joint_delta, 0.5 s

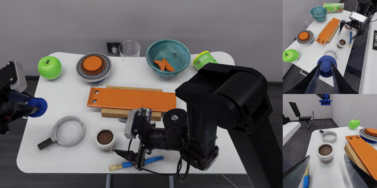R joints 43 133 30 83 -34 -13, 228 42 66, 18 94 -28, 98 -19 -1, 87. L joints 14 74 47 -51 44 76, 260 248 193, 28 -65 -71, -91 -41 2, 26. Camera -33 -27 708, 53 1 -85, 0 -100 -1

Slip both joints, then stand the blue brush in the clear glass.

R450315469161443317501 L590482524471501479474
